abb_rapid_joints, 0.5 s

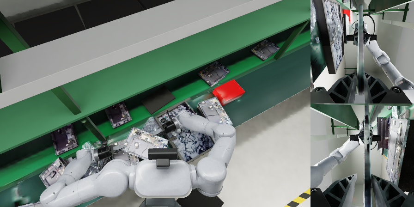R joints -30 -55 -12 -73 100 53 68, 276 45 207, -50 87 1, -2 0 -100, 19. L joints 143 -24 -98 -94 -89 43 -73, 200 226 204, 26 -96 -1, 1 -1 100, 8. Camera -83 20 1292, 48 1 -88, 0 -100 -1
T_ROB_R: MoveAbsJ [-30.1,-55.2,-12.3,-72.6,100.3,53.1,67.8], vmax, fine, tool0;
T_ROB_R: g_MoveTo 19.4;
T_ROB_L: MoveAbsJ [143.4,-23.6,-97.5,-94.5,-88.8,43.0,-73.2], vmax, fine, tool0;
T_ROB_L: g_MoveTo 8.0;

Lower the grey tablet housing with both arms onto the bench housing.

T_ROB_R: MoveAbsJ [-29.9,-54.9,-12.1,-73.2,100.9,52.6,66.8], vmax, fine, tool0;
T_ROB_R: g_MoveTo 0.0;
T_ROB_L: MoveAbsJ [144.0,-23.1,-97.7,-94.7,-89.7,42.3,-73.3], vmax, fine, tool0;
T_ROB_L: g_MoveTo 0.0;
